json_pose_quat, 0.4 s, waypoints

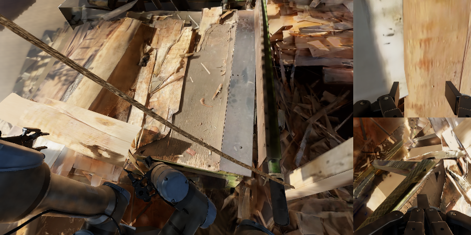R 311 106 143, 28 48 -83, 52 65 55, 0. L 321 639 182, 55 -7 -83, 82 -9 56, 61. Camera 161 -121 861, 48 22 -85, 23 -97 -12
{"right": {"position": [0.311, 0.106, 0.143], "rotation": [0.056, 0.305, 0.907, 0.285], "gripper": 0.000}, "left": {"position": [0.321, 0.639, 0.182], "rotation": [0.221, 0.715, 0.636, 0.191], "gripper": 0.061}}

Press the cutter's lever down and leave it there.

{"right": {"position": [0.270, 0.071, 0.155], "rotation": [0.001, 0.223, 0.950, 0.218]}, "left": {"position": [0.330, 0.640, 0.254], "rotation": [0.162, 0.730, 0.649, 0.141], "gripper": 0.062}}
